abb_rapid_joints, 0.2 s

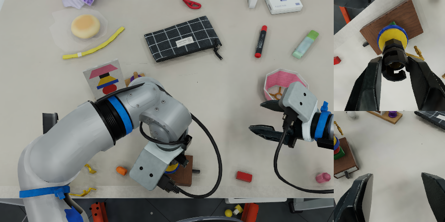R joints -45 -110 41 -16 86 17 43, 274 -193 171, 52 64 -57, 78 -63 0, 59. L joints -119 37 -94 14 -9 -73 -71, 229 6 149, 0 0 -100, 68 73 0, 29. Camera 76 32 671, 43 -7 -90, -15 -99 0
T_ROB_R: MoveAbsJ [-45.3,-109.9,41.2,-16.1,86.0,16.8,42.5], vmax, fine, tool0;
T_ROB_R: g_MoveTo 58.7;
T_ROB_L: MoveAbsJ [-119.1,36.6,-93.9,14.1,-8.7,-72.7,-70.8], vmax, fine, tool0;
T_ROB_L: g_MoveTo 28.5;

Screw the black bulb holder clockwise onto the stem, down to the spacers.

T_ROB_R: g_MoveTo 58.9;
T_ROB_L: MoveAbsJ [-118.9,36.7,-93.3,13.7,-8.3,-72.3,-70.6], vmax, fine, tool0;
T_ROB_L: g_MoveTo 45.7;
